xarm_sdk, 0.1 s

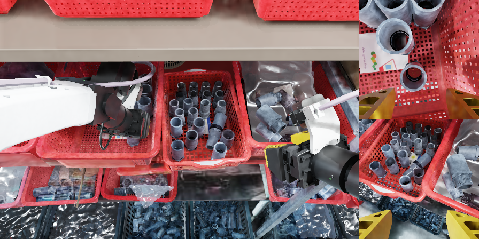R 282 -201 214, 71 33 -63, 41 -91 -2, 50. L 408 113 94, 40 -8 -91, -15 -99 2, 49. Camera 52 -5 617, 58 -1 -81, -1 -100 0
right.set_servo_cartesian([282.3, -200.7, 214.2, -178.3, -51.2, 22.9])
right.set_gripper_position(456)
left.set_servo_cartesian([408.1, 113.4, 93.7, 178.7, -24.3, -8.2])
left.set_gripper_position(439)

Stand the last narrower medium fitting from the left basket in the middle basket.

right.set_servo_cartesian([282.2, -200.5, 214.2, -178.3, -51.2, 22.9])
right.set_gripper_position(454)
left.set_servo_cartesian([406.5, 121.3, 82.6, 179.5, -22.7, -6.1])
left.set_gripper_position(438)
